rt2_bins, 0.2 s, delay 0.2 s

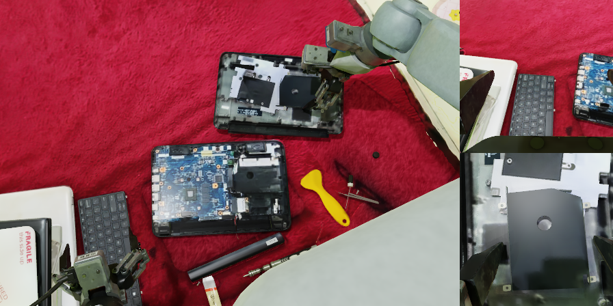R 441 -280 28, 15 41 -90, 87 -48 -7, 86. L 302 198 226, 80 -14 -58, -16 -99 1, 101. Camera 101 56 1192, 23 -11 -97, -43 -90 0

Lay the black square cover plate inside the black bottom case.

0 128 128 135 128 128 128 35 128 128 128 128 128 128 0
